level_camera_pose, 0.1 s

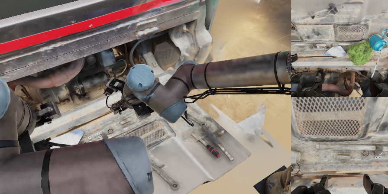R -72 736 579, -20 91 36, -87 1 -49, 69. L -263 438 288, -27 85 45, -87 0 -50, 88. Camera 880, 0 76 65, 100 0 0
R482684395480591536413501451069 L434610322473585545413500450088

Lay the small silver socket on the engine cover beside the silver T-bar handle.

R482685395480591536413501451068
